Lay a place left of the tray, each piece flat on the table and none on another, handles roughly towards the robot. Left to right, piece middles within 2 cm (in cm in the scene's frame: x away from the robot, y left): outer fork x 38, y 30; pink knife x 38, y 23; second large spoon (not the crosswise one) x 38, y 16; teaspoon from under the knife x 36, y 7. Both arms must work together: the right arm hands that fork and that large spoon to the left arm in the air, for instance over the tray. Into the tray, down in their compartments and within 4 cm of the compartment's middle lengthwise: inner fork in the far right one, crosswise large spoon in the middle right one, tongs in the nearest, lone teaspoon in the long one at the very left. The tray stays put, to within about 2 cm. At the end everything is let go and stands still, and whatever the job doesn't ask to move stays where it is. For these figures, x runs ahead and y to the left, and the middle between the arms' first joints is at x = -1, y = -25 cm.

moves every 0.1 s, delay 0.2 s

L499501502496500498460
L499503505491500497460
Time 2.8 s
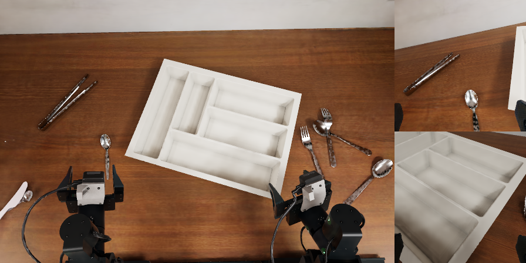C568 R555699299469542585594499535094 L437691304485521597596525509093

L498504512481499493481
L497494517476498490500
L496488523473496487500
L496488525471495486500
L496490526470494486500
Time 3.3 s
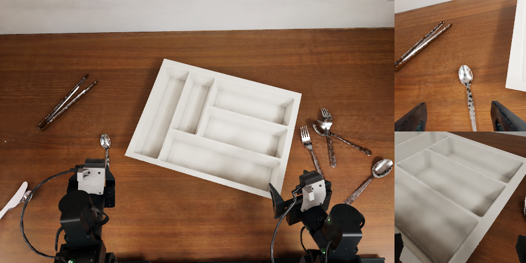C568 R555699299469542585594499535094 L436698307487555583598520503053

L495491528469493486500
L496494527469491487500
L496497527469491488500
L497498525469490489500
L497500524468489490500
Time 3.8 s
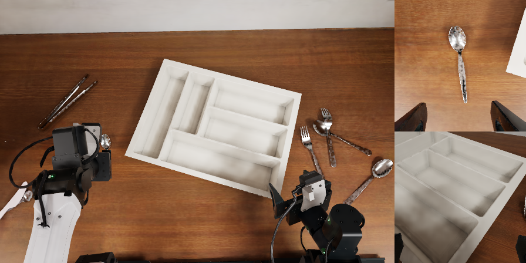C568 R555699299469542585594499535094 L436702312493594535600506503053

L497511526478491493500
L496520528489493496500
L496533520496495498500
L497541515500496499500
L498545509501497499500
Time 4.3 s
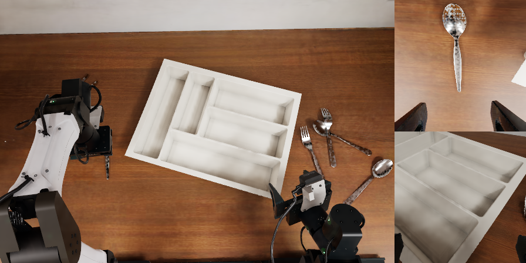C568 R555699299469542585594499535094 L435709318499600500599501510053

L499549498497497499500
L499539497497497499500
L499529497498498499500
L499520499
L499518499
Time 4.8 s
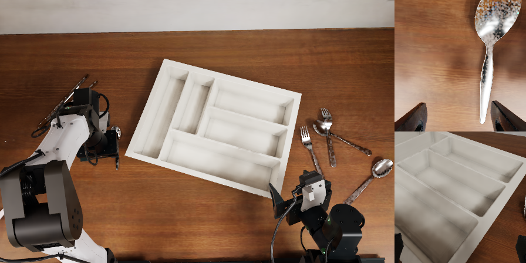C568 R555699299469542585594499535094 L435725321499600501599501511053

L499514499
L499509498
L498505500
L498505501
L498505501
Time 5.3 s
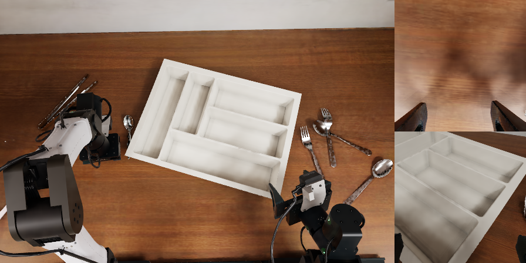C568 R555699299469542585594499535094 L435729320499600501599501511053

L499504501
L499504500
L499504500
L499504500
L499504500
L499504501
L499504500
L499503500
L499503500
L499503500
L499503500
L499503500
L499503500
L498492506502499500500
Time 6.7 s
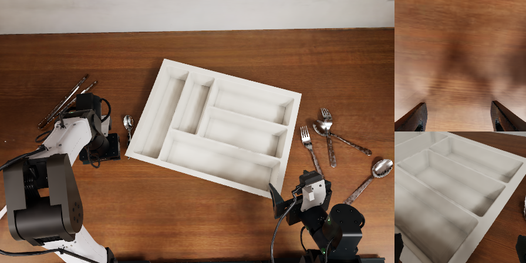C568 R555699299469542585594499535094 L435729321499600501599500512053

L498481511505499500500
L499461513505500500500
L501442515505501501500
L513440535507503501500
L525447551508504501500
L534473555506504500475
L535499549502503500475
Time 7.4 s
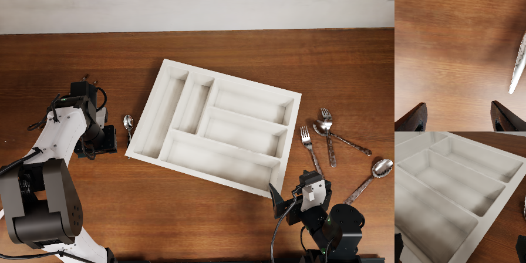C568 R555699299469542585594499535094 L437715327500600501599500512053

L525517529499501500488
L516520517499500500500
L509512511
L506507509
L506500507
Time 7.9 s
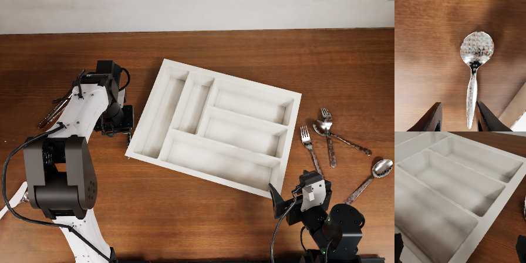C568 R555699299469542585594499535094 L445722338500600499600500510029

L506498504
L506497502
L506497502
L506497502
L506497502
L506497502
L504497502
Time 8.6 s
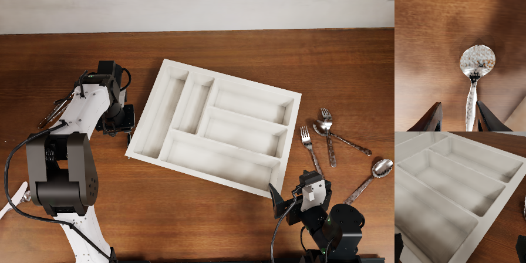C568 R555699299469542585594499535094 L446723339500600500600500510029

L502497502
L500497502
L500497502
L500497502
L500497502
L500497502
L500497502
L500498502
L500497502
L500498502
L500498502
L500498502
L500498502
L500498502
L500498502
L500498502
L500498501
hold
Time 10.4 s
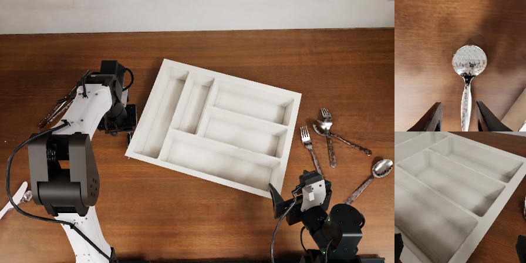C568 R555699299469542585594499535094 L447722339500600501600500509029

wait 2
L503504499500502500500
L506509498500504500500
L505515498500504500500
L503521494498503500500
L500526490496502500500
L499529488495502500500
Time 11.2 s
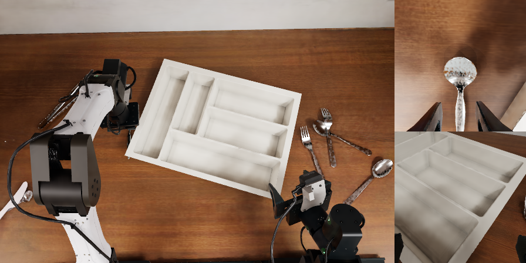C568 R555699299469542585594499535094 L448723342500600505600500507029

L499524487495502500500
L499518487495502500500
L500516487495501500500
L500515487494501500500
L500515487494501500500
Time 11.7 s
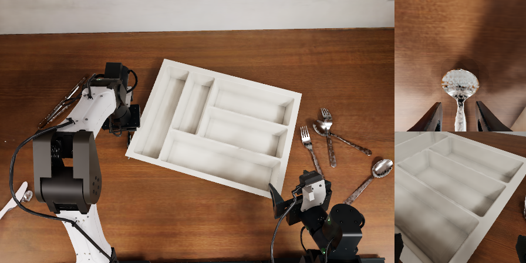C568 R555699299469542585594499535094 L448726342500600506600500507028

L500515487495501500500
L500515487495501500500
L500515487494501500500
L500515487494501500500
L500515487494501500500
L500515487495501500500
L500515487495501500500
L500513488495501500500
L500511490496501499500
L501511491496501499500
L500510491496501499500
L500510491496501499500
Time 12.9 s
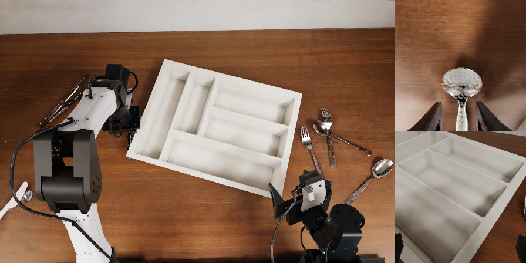C568 R555699299469542585594499535094 L448728341499600504600501507028

L501510491496501499500
L501509491497501499500
L501509491497501499500
L501509491496501499500
L501509491496501499500
L500509491497501499500
L501509491497501499500
L501509491496501499500
L501513491496501499500
L501517491497501499500
L501516491497501499500
L501514490496501499500
L501511490496501499500
L501511490496501499500
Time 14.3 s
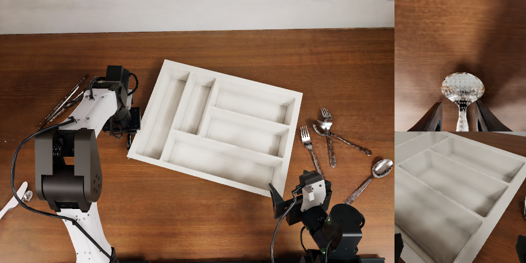C568 R555699299469542585594499535094 L448729341499600505600501506028

L501511491496501499500
L501511490496501499500
L501511491496501499500
L501511490496501499500
L501511491496501499471
L501511490496501499471
L502511491496501498490
L502511491496501498492
L502511490496501498492
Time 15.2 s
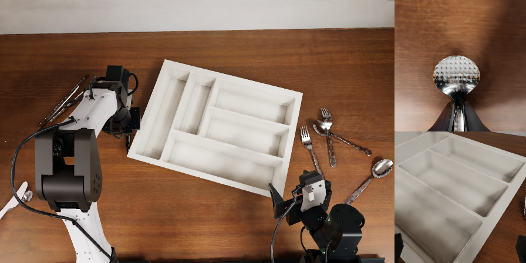C568 R555699299469542585594499535094 L448729341498600504600501506009

L502511490496501498492
L499498497498501498492
L496485504501501498492
L493468507
L490452513503501499492
L492434511504503499492
L494421508505505500492
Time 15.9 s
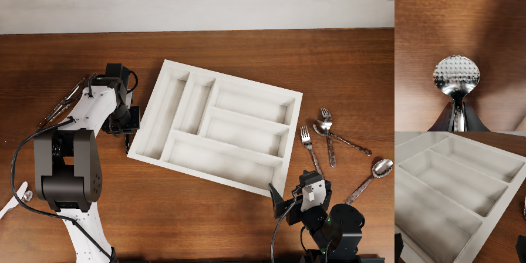C568 R555699299469542585594499535094 L448724340499600500600501505009

L519430516507513499492
L542443528509520499492
L563468533508524499492
L574492533503524500492
L560522525499518500492
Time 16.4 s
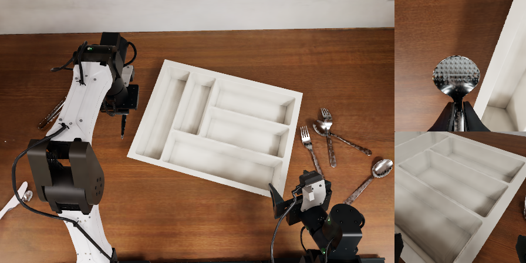C568 R555699299469542585594499535094 L457699347500600505599501488009

L544536520499513500492
L520544513500507500492
L507547510502503500492
L498551501
L495555493496501501492
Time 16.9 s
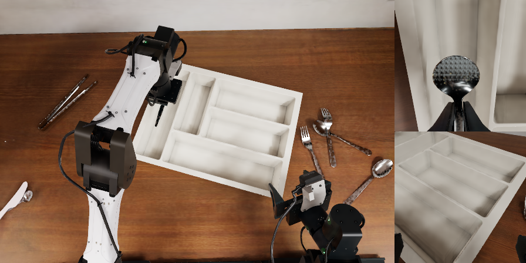C568 R555699299469542585594499535094 L477712357502600508596501471009

L495545493496501501492
L495536493496501501492
L495526495497501501492
L495523496
L495518495
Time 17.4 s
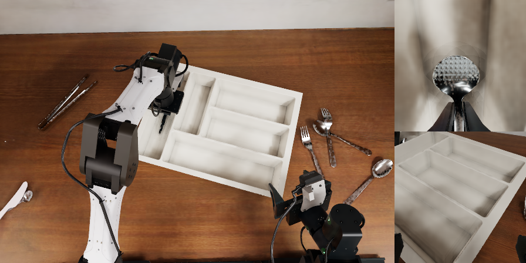C568 R555699299469542585594499535094 L477727356501600506596500470009

L495514494497500501492
L495512494497500501492
L495512494497500501492
L495512494497500501492
L495512494497500501492
L495512494497500501492
L495512494497500501492
L495512494497500501514
L495512494497500501514
L495512494497500501511
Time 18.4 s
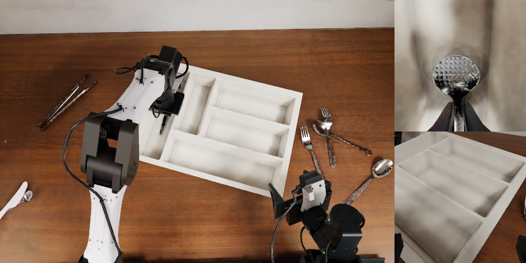C568 R555699299469542585594499535094 L477728357501600507596501470010

L500512493497501499500
L500512493497501499500
L500512493497501499500
L501498496498501499500
L501483499500501498500
L501458499
L502434502503501498500
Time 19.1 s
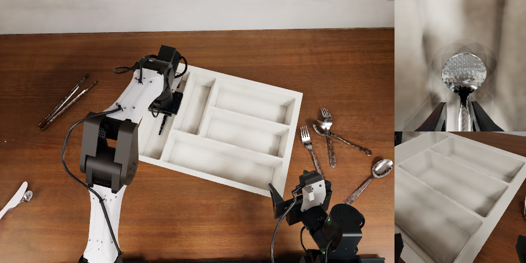C568 R555699299469542585594499535094 L476728356500600506596502471021

L493419507506503497500
L483413508508506497500
L457437510510510496540
L432464513511512496540
L414488509507513497524
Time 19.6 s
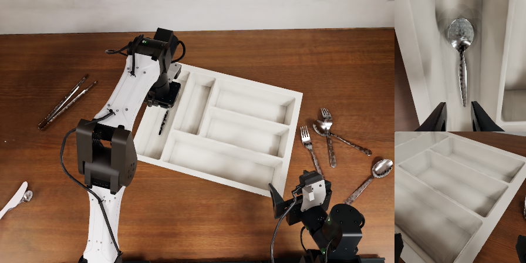C568 R555699299469542585594499535094 L472706355501600503594500466042

L411502502503515498506
L418505501504517498500
L423503502505518498500
L423503502505518498500
L422505504505518498500
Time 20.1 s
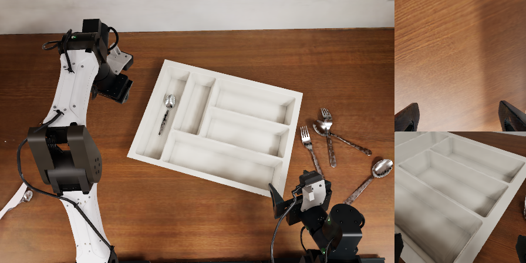C568 R555699299469542585594499535094 L436706359504599509590500457066

L425511507505518498500
L430516506505519497500
L448528505504516497500
L463537505503512498500
L481544504502508498500
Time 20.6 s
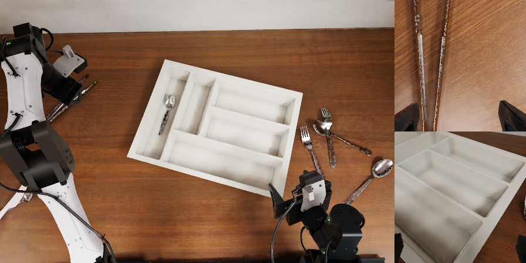C568 R555699299469542585594499535094 L404711361508599513583501444066

L494547504501506498500
L501542498499504497500
L502536494498502497500
L502529493498501497500
L501524494498501497500
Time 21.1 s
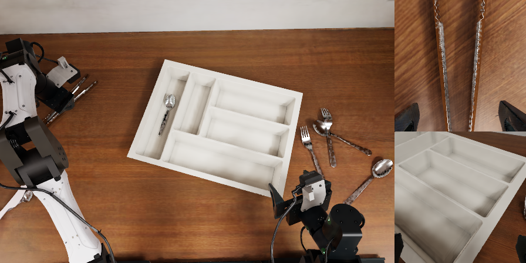C568 R555699299469542585594499535094 L398726364508598516580503439066

L501518495498501497500
L502514495498501497500
L502512495499501497500
L501512495499501497500
L501512495499501497500
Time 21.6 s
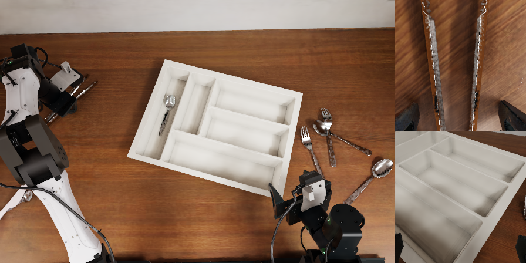C568 R555699299469542585594499535094 L399729364508598516579503439066

L502512495499501497500
L502512495499500497500
L502512495499500497500
L501512495498500497500
L501512494
L501512495
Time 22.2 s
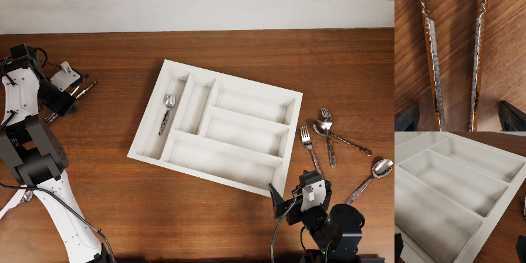C568 R555699299469542585594499535094 L399729364509598516579503439066

R504501504496500499460 L501512495498500498460
R508501508491500497460 L501512495498500498460
R517500517480500494478 L500512495498500498460
R523492525475499491500 L500512494498500498467
R529488532471499488500 L500512495498500498467
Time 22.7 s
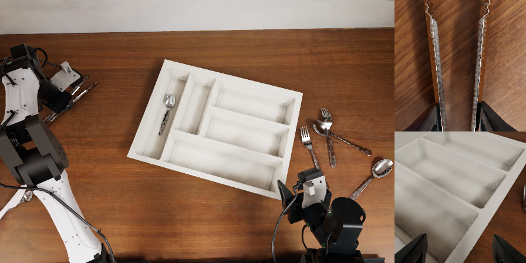C568 R559703300473555579595502531053 L399729364509598516579503439033

R532488535470498485500 L501512495498500498467
R538490536469499483500 L499497497500500499490
R543492537468500481500 L498482500502500500490
R543497533467501480500 L498457499
R541499530467502479500 L498432500503501500490
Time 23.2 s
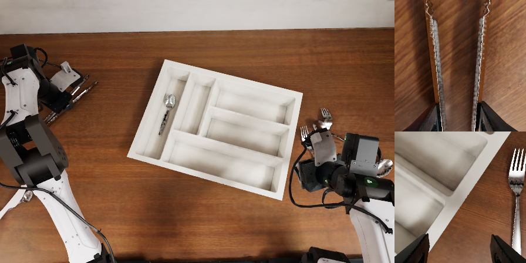C568 R570702311481592535595508529051 L399729363509598516579502439033

R536510526475502482500 L510424501506509502490
R533520525484501485500 L524430496507517502490
R522533516493500491500 L551455483504523501490
R515543509497500494500 L569467479505526501490
R508547502498499497500 L579478472504527500490
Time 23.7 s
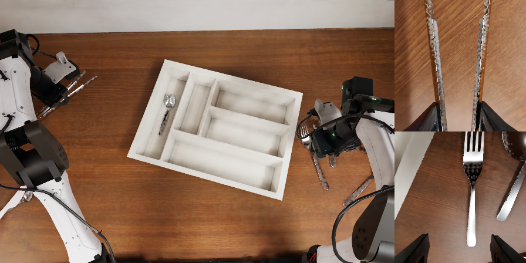C568 R583709321498600501597502526051 L406710359512599510572499430033

R504552492495500499500 L580484468502526499490
R502542490495500499500 L577487467502524499490
R502531491496500499500 L575487469503523499490
R503522493497500499500 L575485469504522499490
R502520494 L575484469504522499490
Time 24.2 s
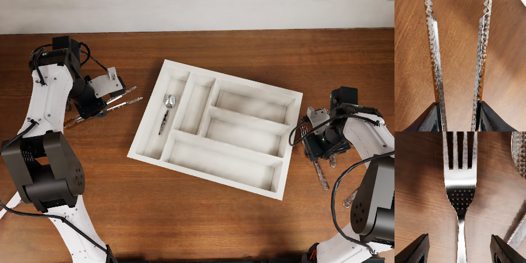C568 R584725323500600502597499526051 L439707346515599505543498410033

R502516493497500500500 L575485469504521499490
R502511492497500500500 L574487470504521498490
R502508494 L573488469503520498490
R502507494 L572488468503519498490
R502506494 L573488468503519498490
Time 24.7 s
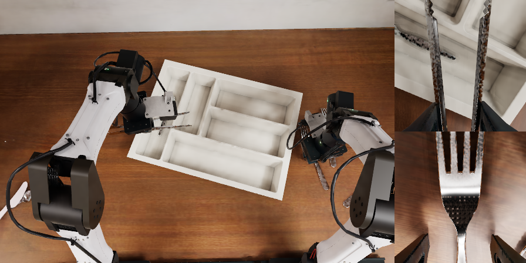C568 R584729323500600501597499526051 L472705334516599501511499401033

R502506494 L573488467503519498490
R502506494 L572488468503518498490
R502506494 L572488470503518498490
R502506494 L558501479503513498490
R502506494 L543520485501509499490
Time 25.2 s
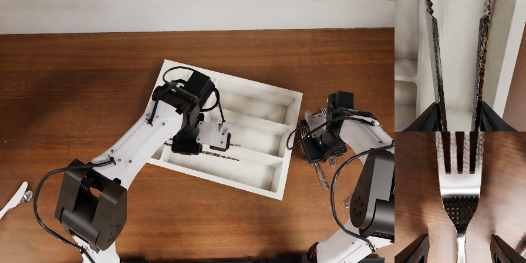C568 R584729323500600501597499526051 L505702319518598498478501402033

R502506494 L521541494500503501490
R502505495 L505554497
R502505496 L495558495497498503490
R502505496 L493557495497499503490
R502504496 L493543495497499502490
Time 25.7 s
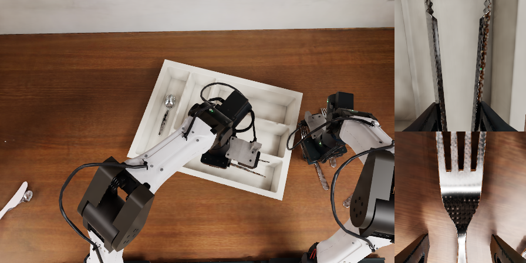C568 R584729322500600501596500526051 L518716316520598499470505405033

R502504496 L493532495497499502490
R502504496 L494523497
R502504496 L495520498
R502504496 L494516497
R502504496 L493512496
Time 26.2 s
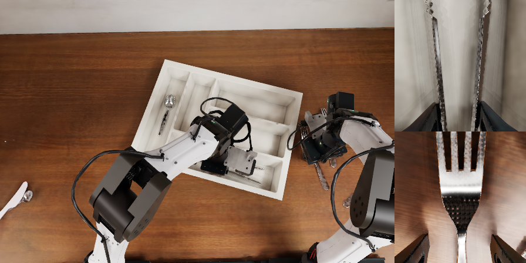C568 R584729322500600501596500526051 L518728316519598498470504405033

R502504496 L493512496
R501504496 L493512496
R501504496 L493512496
R502504496 L493512496
R502504496 L493512496
R501504496 L493511495
R502504496498500499460 L493512495498499502514
R502504496498500499460 L494511495498499502513
R502503496498500498470 L493511495498499502512
R503503497498500497488 L493510497498499502500
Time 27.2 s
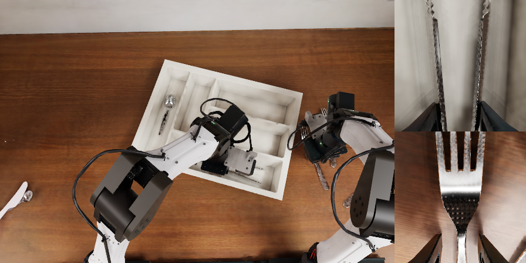C568 R584729322498600501596501526012 L518728316520598499470505405044

R504503497498500497493 L492510497498499503500
R504504497498500497493 L493510496498499503500
R504504497498500497493 L493510496498499502500
R505491503501500496493 L495497500500499501500
R506479508503500496493 L498484504502499500500
R506456508503500496493 L498467503
R505433510505500496493 L498451504
R496415516509505497493 L502439507504497496500
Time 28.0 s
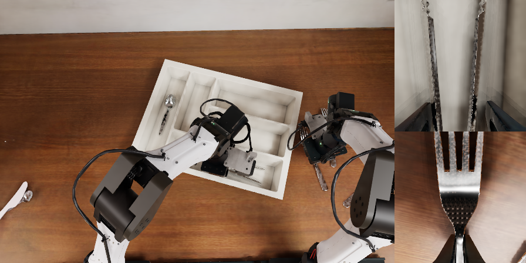C568 R584728319499600495596502526007 L517728314517598496470502405045

R488408518512511498493 L504433508506496494500
R464430514511520499493 L502437507508488492500
R442453512509527500493 L498442505509481491500
R425470507506530501493 L489451500509475490500
R421475504506534501493 L480461494507473490500
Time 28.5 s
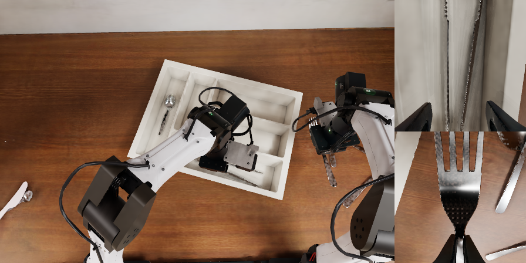C568 R576705320501600496599499515007 L516710315520598501478505403045

R419475506507535501493 L475473492506472490509
R419475506507536502493 L475479493505471489509
R419477506506537502493 L468482493505471488505
R419480504505537502493 L463483491505471487500
R418480504505537502493 L460482490504471486500
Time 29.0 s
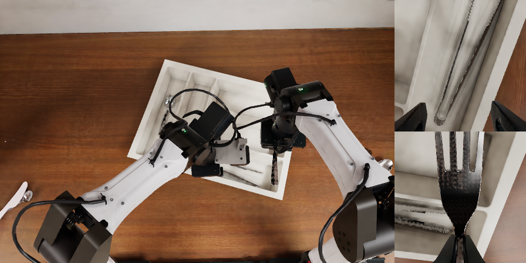C568 R544701320502600497599497484007 L509701311531594517510515402054

R417479504505536502493 L461483490504472484500
R420479503505535502493 L462484490504473483500
R422480503505535503493 L463486488503474482500
R440484503505530503493 L465486487502476481500
R456488502505526503493 L467487487501477480500
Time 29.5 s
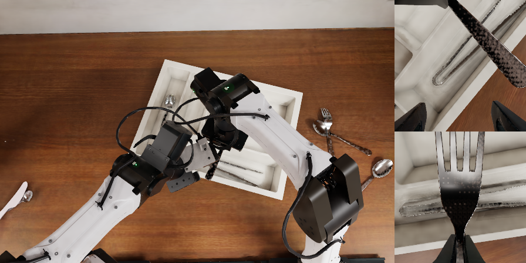C568 R512698321504600497586495450007 L493697307539585536546516413054

R469494501505518503493 L476492489500480480500
R475500501504512503493 L482496493500482480500
R481504500504506502493 L494510501499489486500
R484505501504504503493 L502522507499494491500
R489500500503502502493 L507523508498498495500
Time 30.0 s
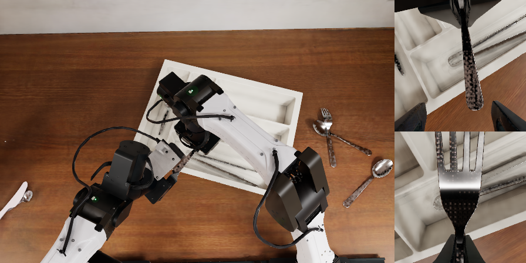C568 R501702321504600498574495433007 L482695305545574550570506429054

R494498496 L505521505496499498500
R494495496 L506513504
R494494496 L506510504
R494494496 L503507501
R494494497 L502504498
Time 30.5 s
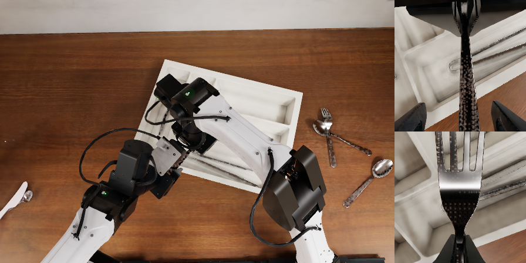C568 R500703322503600499573497432007 L485702310546573550572502431054

R494494496 L501501498
R494494496 L501501498
R494494497 L501501498
R494494497 L501500498
R494494497 L501500498
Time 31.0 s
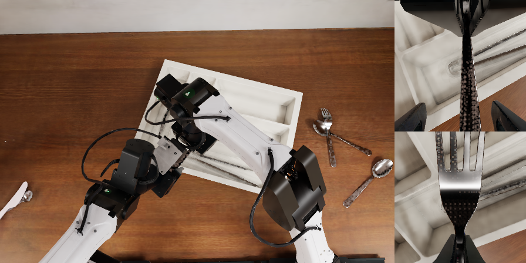C568 R500703322503600499573497432007 L485703310546574550572502431054

R494494497 L501500498
R494494496 L501500498
R494494497 L501500498
R496494498 L500500498
R497494500
R497494500 L501498499
R497494500 L501497499
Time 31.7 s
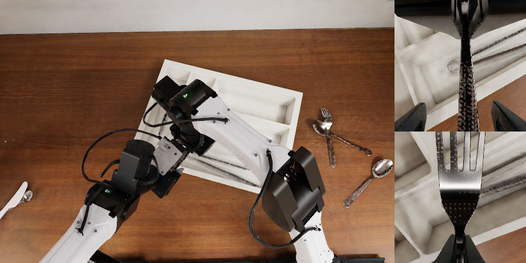C568 R499703321503600499573497432007 L485704309546574549572501431054

R497494500 L501498499
R497494500 L500498500
R498494500 L500497500
R497494500 L500497500
R498495500 L500497500
R497494500 L500497500
R497494500 L500497500
R497494500 L500497500
R497494500 L500497500
R498494500 L500497500
R498494500
R497494500
R497494500
R497494500
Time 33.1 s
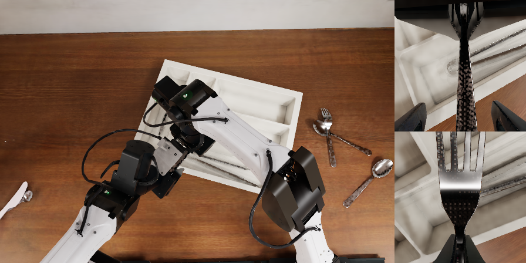C568 R499703321503600499573497432007 L486703309547573550572501431054

R497494500 L501503498
R497494500 L503505497
R498494500 L503505497500500500460
R498495501 L502503499500499500460
R498495502 L501501500500499500466
R499495501 L500501501501499501483
R499495501 L500501501501499501484
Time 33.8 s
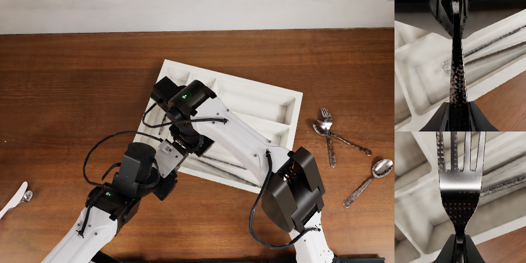C568 R499703321503600499573497432007 L486705308548573549571500430016

R499495501 L500501501500499501484
R499495501 L500501501500499501484
R499495501 L500500501
R499495501
R498495501501500501523
R498495501501500501523
R498495501501500502517
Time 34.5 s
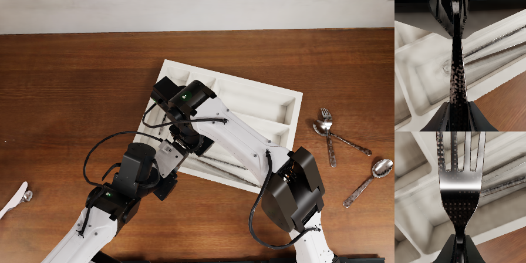C568 R499703321503600500573497432013 L486705308548573549571500430016

R498495502
R498495501
R499495501
R503489505501500501528
R506484509501500501528
